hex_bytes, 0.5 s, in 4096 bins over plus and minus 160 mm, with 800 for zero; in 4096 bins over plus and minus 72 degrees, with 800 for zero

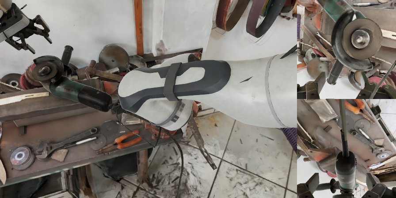R -104 650 481, -62 73 28, -40 1 -92, 88. L -393 597 674, 32 94 10, -86 33 -39, 69. Camera 926, 0 81 59, 100 0 0

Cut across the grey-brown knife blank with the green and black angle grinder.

7FA7FE7FA80080080000080380481C8078027F2368
